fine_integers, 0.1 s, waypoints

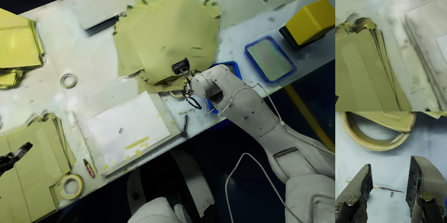R 444 -333 98, 29 6 -95, 12 -99 -2, 35. L 450 343 250, 77 -22 -60, -27 -96 0, 120. Camera 275 -160 713, 17 -7 -98, -38 -93 0
44390,-33304,9795,-30629,-1817,-4648,3518,45032,34261,24967,26797,-3655,13343,12020

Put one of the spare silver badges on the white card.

45878,-45296,9450,-31094,1400,-4259,3458,45032,34261,24967,26797,-3655,13343,12020
